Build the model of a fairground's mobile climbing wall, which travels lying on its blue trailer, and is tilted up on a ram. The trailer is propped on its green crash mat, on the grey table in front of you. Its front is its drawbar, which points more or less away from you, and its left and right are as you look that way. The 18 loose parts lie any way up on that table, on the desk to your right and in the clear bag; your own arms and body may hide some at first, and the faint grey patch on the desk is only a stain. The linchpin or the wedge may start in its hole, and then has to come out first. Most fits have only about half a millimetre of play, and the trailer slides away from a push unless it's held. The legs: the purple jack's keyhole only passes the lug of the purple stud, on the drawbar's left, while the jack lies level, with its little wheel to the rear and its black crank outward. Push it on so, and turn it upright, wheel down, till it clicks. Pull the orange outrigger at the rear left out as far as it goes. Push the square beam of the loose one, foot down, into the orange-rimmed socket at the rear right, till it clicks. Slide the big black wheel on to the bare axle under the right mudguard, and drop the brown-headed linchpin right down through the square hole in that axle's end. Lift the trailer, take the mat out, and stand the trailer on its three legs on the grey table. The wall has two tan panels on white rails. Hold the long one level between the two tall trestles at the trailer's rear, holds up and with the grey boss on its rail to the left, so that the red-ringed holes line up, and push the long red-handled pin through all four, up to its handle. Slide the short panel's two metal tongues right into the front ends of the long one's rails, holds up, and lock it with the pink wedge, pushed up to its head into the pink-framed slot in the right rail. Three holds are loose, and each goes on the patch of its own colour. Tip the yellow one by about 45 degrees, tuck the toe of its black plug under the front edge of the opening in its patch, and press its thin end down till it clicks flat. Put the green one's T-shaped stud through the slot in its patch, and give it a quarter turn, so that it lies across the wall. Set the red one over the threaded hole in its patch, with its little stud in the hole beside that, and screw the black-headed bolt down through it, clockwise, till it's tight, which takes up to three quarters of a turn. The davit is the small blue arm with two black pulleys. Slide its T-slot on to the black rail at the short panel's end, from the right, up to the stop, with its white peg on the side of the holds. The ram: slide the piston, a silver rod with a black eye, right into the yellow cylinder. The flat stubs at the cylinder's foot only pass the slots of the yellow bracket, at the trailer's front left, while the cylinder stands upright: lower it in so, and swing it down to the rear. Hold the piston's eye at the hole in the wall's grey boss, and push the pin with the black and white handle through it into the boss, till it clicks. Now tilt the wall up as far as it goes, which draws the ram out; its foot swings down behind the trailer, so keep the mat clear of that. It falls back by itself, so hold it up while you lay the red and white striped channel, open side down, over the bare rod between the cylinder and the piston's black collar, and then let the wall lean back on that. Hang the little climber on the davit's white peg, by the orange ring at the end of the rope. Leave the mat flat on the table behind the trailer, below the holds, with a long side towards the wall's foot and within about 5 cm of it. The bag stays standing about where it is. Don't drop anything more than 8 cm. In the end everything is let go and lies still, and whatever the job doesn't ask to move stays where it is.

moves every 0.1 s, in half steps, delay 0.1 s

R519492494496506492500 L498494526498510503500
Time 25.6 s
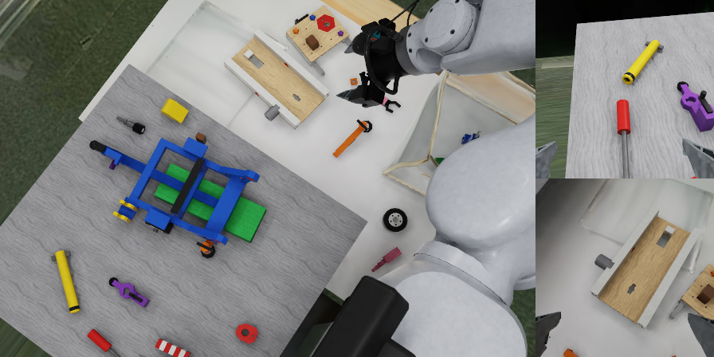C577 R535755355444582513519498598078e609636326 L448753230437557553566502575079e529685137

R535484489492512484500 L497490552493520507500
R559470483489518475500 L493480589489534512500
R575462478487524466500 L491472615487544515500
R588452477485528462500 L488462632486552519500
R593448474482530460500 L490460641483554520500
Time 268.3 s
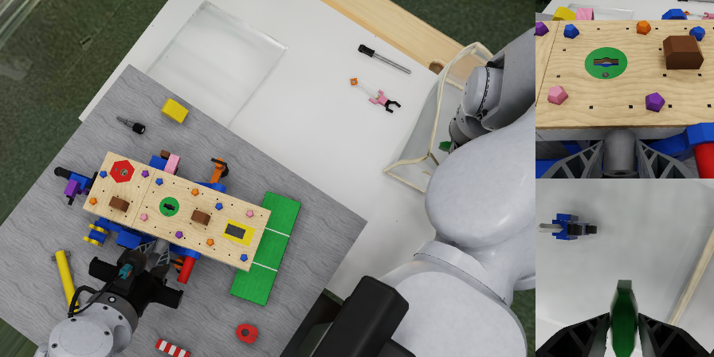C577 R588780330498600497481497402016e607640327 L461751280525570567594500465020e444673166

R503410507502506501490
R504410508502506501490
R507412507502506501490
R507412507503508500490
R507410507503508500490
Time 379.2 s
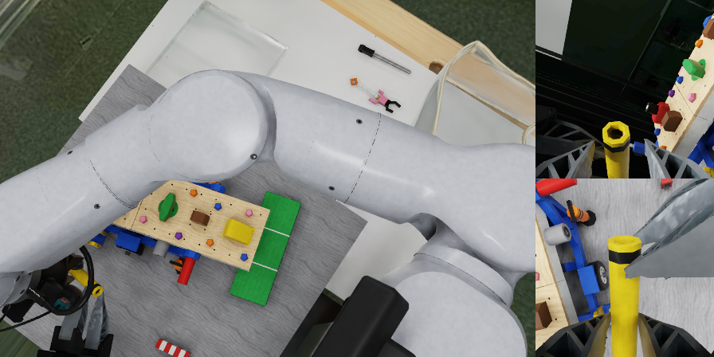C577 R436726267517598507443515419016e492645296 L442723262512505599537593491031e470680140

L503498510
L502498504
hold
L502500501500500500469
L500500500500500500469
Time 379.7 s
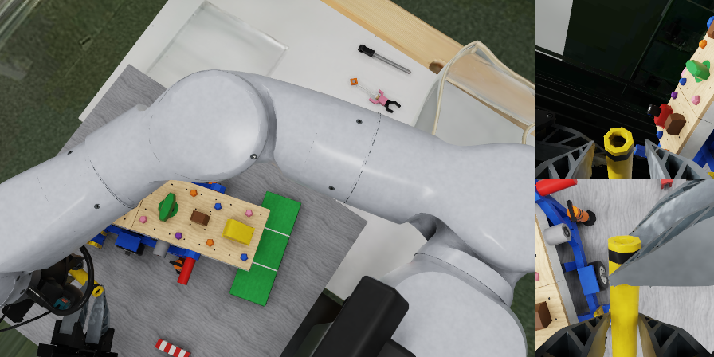C577 R436726267517598507443515419016e492645296 L442723264512504599537593492024e470681141

L500500500500500500483
L500502500500500500484
L500502500500500500484
L500502500500500500484
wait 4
R500500500500500500514
R498500499500500500509
R500500500500500500507
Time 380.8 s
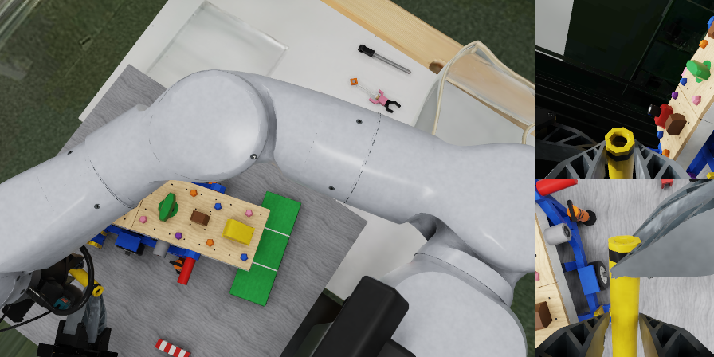C577 R436726267516598507443515419026e492644296 L442723264512504599537593492016e470682141

hold
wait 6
R496484499
R494468498
R496454502
R500450507498498503500e510444507
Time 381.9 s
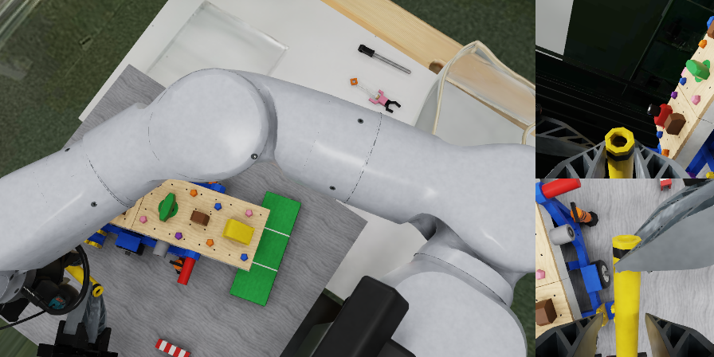C577 R436722267517598507443515419025e493642298 L442723264512504599537593492016e470682141

R538484547492494514500e544424579
R569518592492492524500
R598534613488492523500
R601534610485492521500
R600538604487494518505
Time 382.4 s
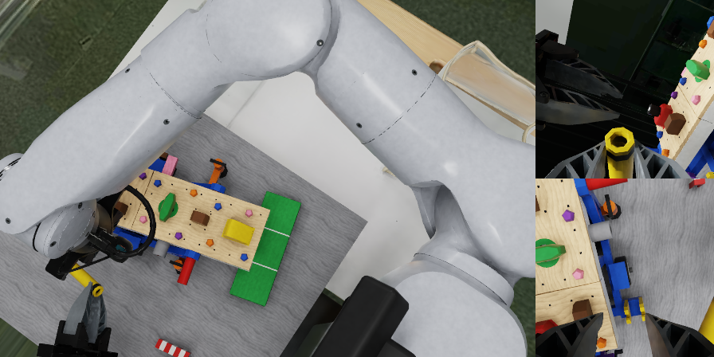C577 R451725284498600497450497414025e512631322 L442723264512504599537593492016e470682141

R599542602489496515505
R601544595493496510500
R601546595495498506500
R599550592499498502500e621540548
R599554592e616542534
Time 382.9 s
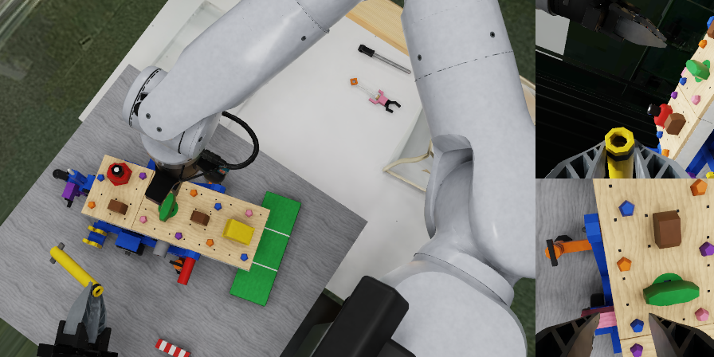C577 R472735306489599493456489411030e540634341 L442723264512504599537593492016e470682141

R600558587501502498500
R599558589
R597558588501502496500
R596558592501504496500
R592560594501506496500
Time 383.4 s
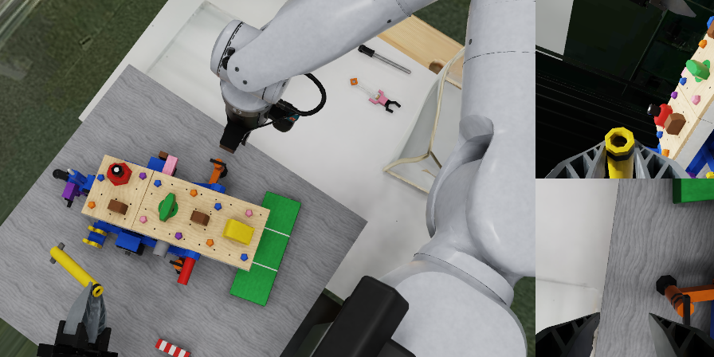C577 R497750331489599496458492410030e566643345 L442723264512504599537593492016e470682141

R593562597501508496500
R593564597501506496500
R594566595501506496500
R596568592501506496500
R596568589501506496500
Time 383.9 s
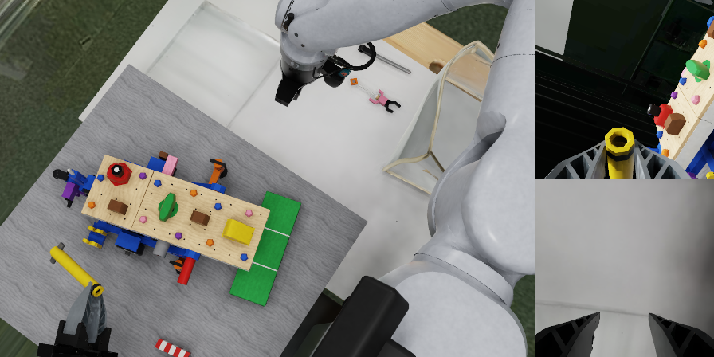C577 R516764353491599497455493411030e578648344 L442723264512504599537593492016e470682141

R598570586502504494500
R599572584505502494500
R600574580506500492500
R601574578504500491500
R594570571503498492500e466548503
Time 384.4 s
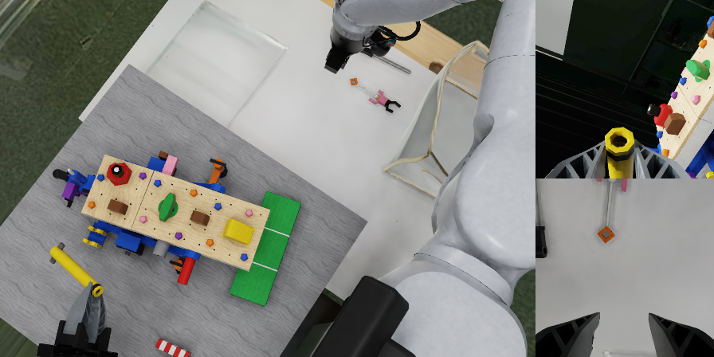C577 R539781375492600499453496412030e577653344 L442723264512504599537593492016e470682141

R587564563503498492500e467558498
R569552545502500494500
R553540533502498494500
R524522515
R508510503
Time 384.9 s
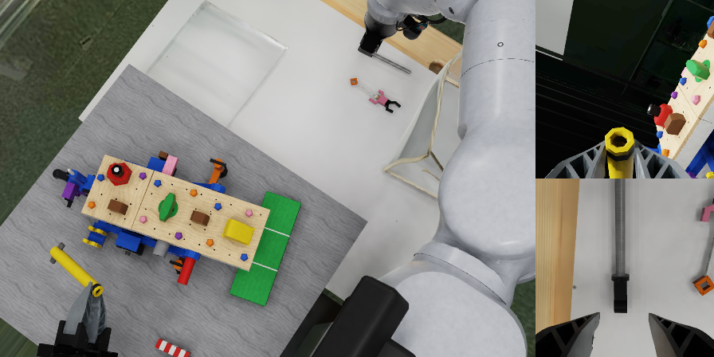C577 R556793388496600502454499411030e569664344 L442723264512504599537593492016e470682141

R497502498
hold
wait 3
R497510500503498500500
R496518502504498498500
R492532501506496495500
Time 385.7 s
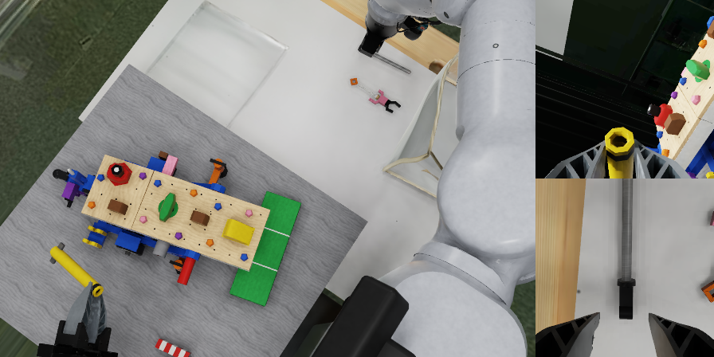C577 R556795388497600503454501411030e568666343 L442723264512504599537593492016e470682141

R489540505507496493500
R488542499506496495500
R492540501505496496500
R497530498
R500522497
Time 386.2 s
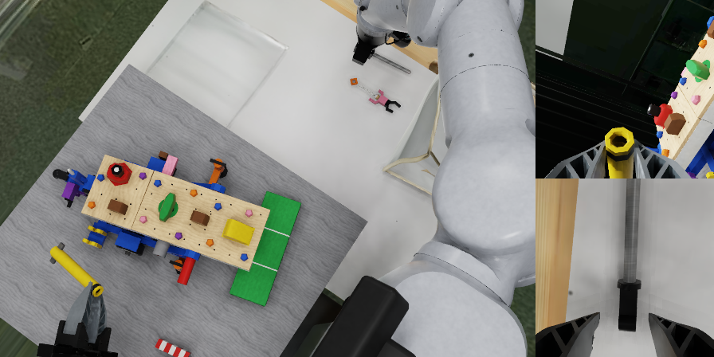C577 R554803390500600508457508410030e562674341 L442723264512504599537593492016e470682141

R501514498
R498508499
R498504499
hold
R500502497500500500470
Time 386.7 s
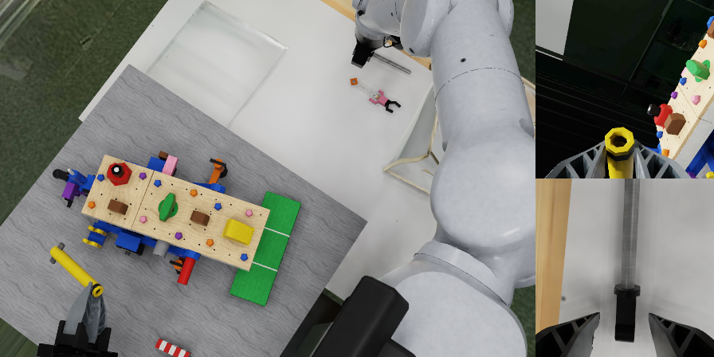C577 R554805390501600508457508410030e561677340 L442723264512504599537593492016e470682141

R500502497500500500470
R498502499500500500484
R498500499500500500490
R498500499500500500490
R500500500500500500490
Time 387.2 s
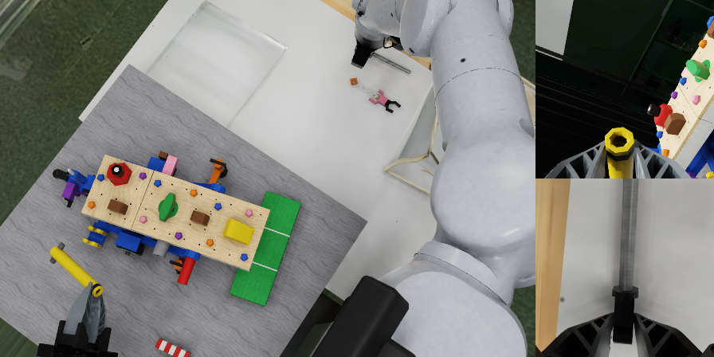C577 R553805390501600509457508410011e561676340 L442723264512504599537593492016e470681141

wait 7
R500486500 L509496504494504491490
R500470500 L517494507490508480490
R492444497500500503490 L528486513483512468490
R486428492501502506490 L534486517478516459490
R451414465503506520490 L541480522474518454490
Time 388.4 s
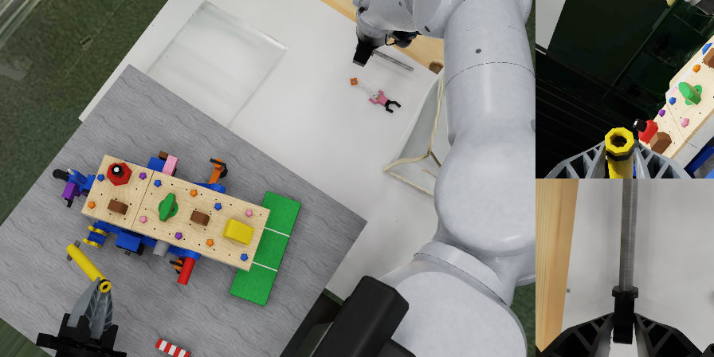C577 R553799388501600508458508410011e566668342 L446722266519511598554582480016e467679142

R423410442507510532490 L542478523471518452490
R409408424503510537490 L544476524472520450490
R409406424504510535490 L541476525474520451490
R409406424504510532490 L540478527475520450490
R410408423503508530490 L538478525473518448490
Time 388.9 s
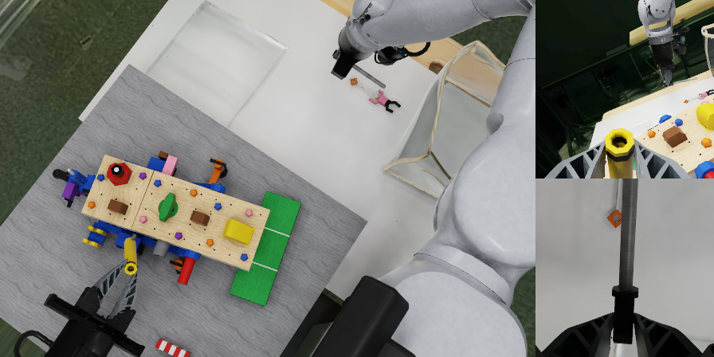C577 R535777372478597514451501413011e588653340 L458718271544521587578539451016e460679147

R411408426504506522490 L540478527473518448490
R411410421500504517490 L540478527473518448490
R409410422499502514490 L539480528473518448490
R410410423502500511490 L540480527472518447490
R409408422503498507490 L542480528472518447490
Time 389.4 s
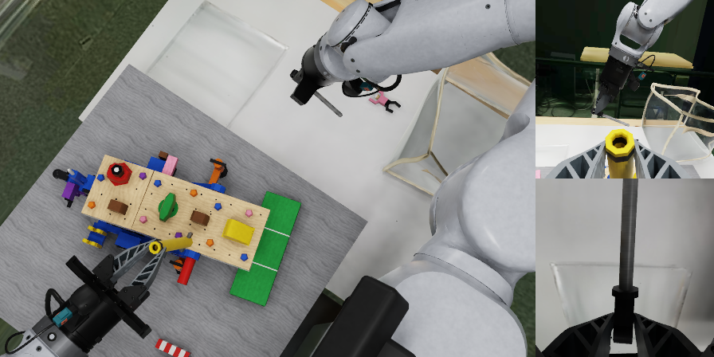C577 R514756353465592517447495416011e598651335 L469713276567515572574484435016e456687160

R408410419 L542480528472518447490e497538562
R405408419506494499490 L542482528473518446490e500538562
R407408420509492494490 L542480528473518446490
R404408418511490491490 L543484526472520447490
R404408418513490489490 L543482526472518447490
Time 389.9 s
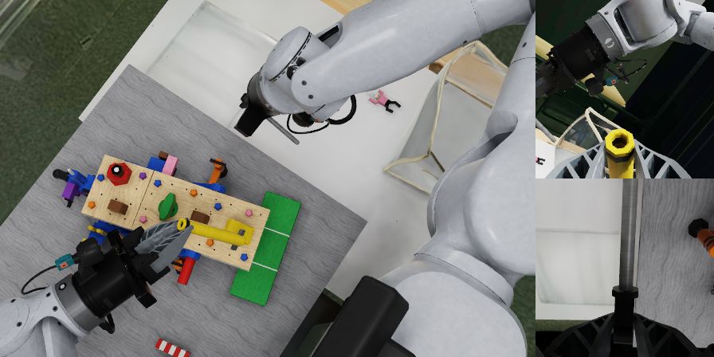C577 R494734333468593520446499416011e582647341 L480708282581495558542435436016e455695174

R404408418518490486490e328458516 L540486524474516451490
R403408420520490482490e314450494 L538488520477516456490
R404414411522492479490 L530492517481512464490
R403410415526492477490 L523494512487510473490
R408416419525492479490 L513498507492504487490e491494509
